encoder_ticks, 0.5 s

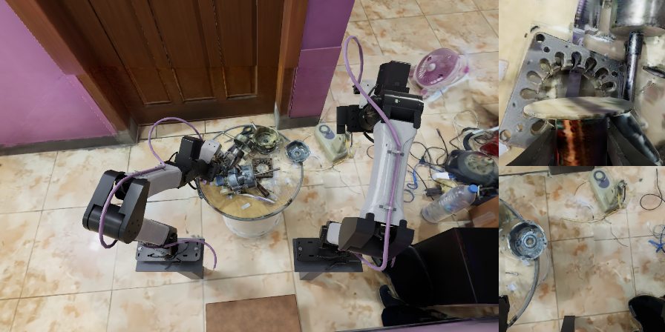R joints -13 74 92 -78 -5 -12, 278 -301 320, 49 -3 -87, -1 -100 3, 90. L joints -18 82 28 -1 11 5, 287 121 51, 48 -36 -80, -47 -87 11, 28. Camera -181 -27 968, 45 2 -89, 0 -100 -2
1896,2891,3089,1160,1991,1912,90,1841,2979,2365,2039,2172,2101,28

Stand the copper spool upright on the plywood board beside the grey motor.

1896,2891,3089,1160,1991,1912,90,1883,2925,2460,1833,2213,2056,0
